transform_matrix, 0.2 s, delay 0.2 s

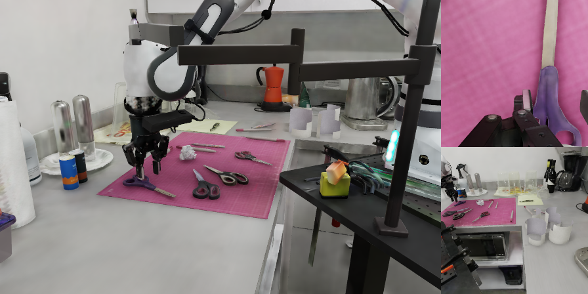R 339 579 48, -2 0 -100, -39 92 1, 46. Camera -506 759 413, 86 -40 -33, -42 -91 0
matrix: -0.922 -0.387 -0.016 0.339 -0.387 0.922 0.005 0.579 0.013 0.011 -1.000 0.048; gripper: 0.046

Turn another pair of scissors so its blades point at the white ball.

matrix: -0.932 -0.364 0.001 0.343 -0.364 0.932 -0.002 0.581 0.000 -0.002 -1.000 0.026; gripper: 0.047
